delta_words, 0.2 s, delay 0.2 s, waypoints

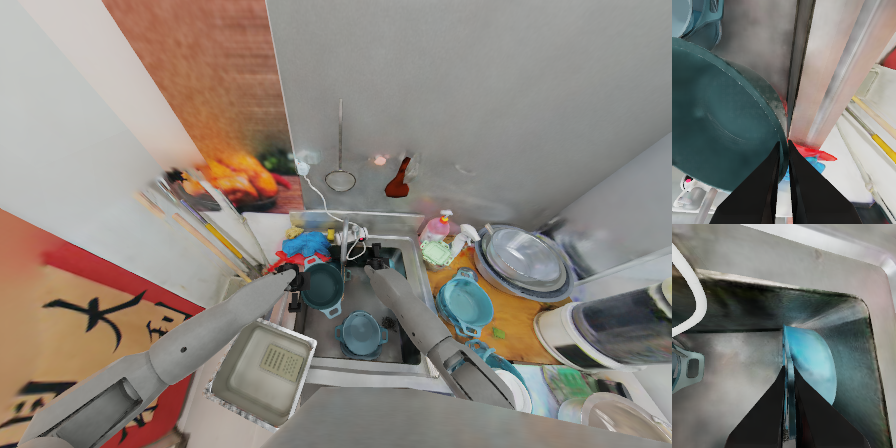R 225 881 433, 31 82 49, 95 -30 -11, 6. L -144 758 284, 2 97 25, -100 3 -3, 10. Base. Camera 1092, 0 79 62, 100 0 0

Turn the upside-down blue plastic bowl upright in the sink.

R left 14 down 3 near 5 tipaway 0 close 6 L down 1 tipaway 0 close 10 B500500500
